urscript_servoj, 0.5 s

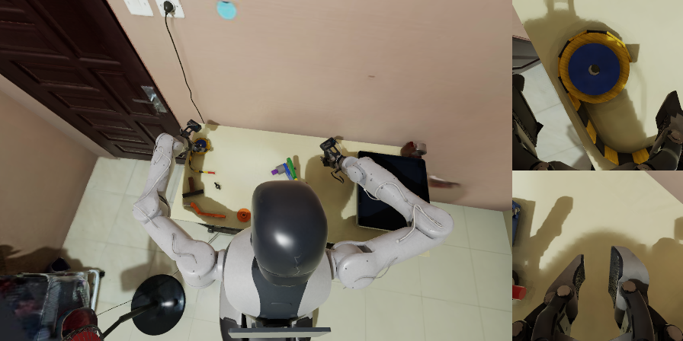R joints 39 -22 -52 -104 4 -3 21, 497 -280 125, 56 40 -73, 56 -83 -2, 24. L joints 16 -41 -19 -55 20 -29 -46, 601 379 75, 45 -26 -86, -55 -83 -3, 117. Camera 26 56 1227, 34 1 -94, -1 -100 -1
servoj([0.6741, -0.3891, -0.9149, -1.8136, 0.0767, -0.0583, 0.3731]) # right
rq_move(205) # right
servoj([0.2818, -0.7228, -0.3356, -0.9611, 0.3467, -0.5116, -0.8087]) # left
rq_move(8) # left

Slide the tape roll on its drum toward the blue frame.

rq_move(204) # right
servoj([0.2492, -0.7832, -0.3407, -0.8382, 0.3005, -0.5283, -0.8829]) # left
